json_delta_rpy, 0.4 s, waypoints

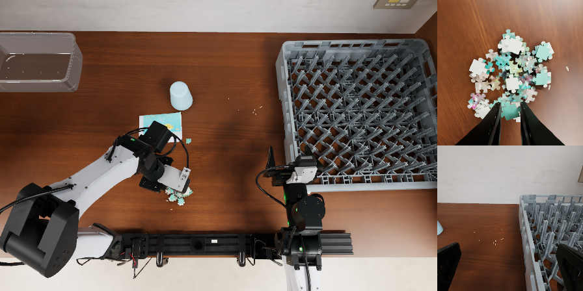R 246 -240 176, 99 5 -9, 5 -100 -2, 94. L 185 101 40, -15 -21 -97, -94 32 7, 20. Camera 32 -45 885, 30 -1 -95, 0 -100 1

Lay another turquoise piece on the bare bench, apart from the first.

{"right": {"position": {"x": 0.0, "y": 0.1, "z": 0.1}}, "left": {"position": {"x": 74.4, "y": -101.4, "z": 14.0}, "rotation": {"roll": -1.5, "pitch": -3.3, "yaw": 27.5}, "grip": 0.18}}
